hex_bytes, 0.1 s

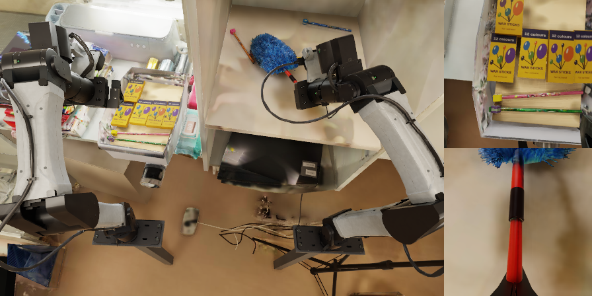R 222 529 476, -18 77 61, 96 1 28, 0. L -305 518 444, 4 87 50, 100 -1 -5, 98. Camera 825, 1 87 50, 100 -2 0

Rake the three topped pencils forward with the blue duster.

7777C17A37EF7FC800FFF800800800800800800000
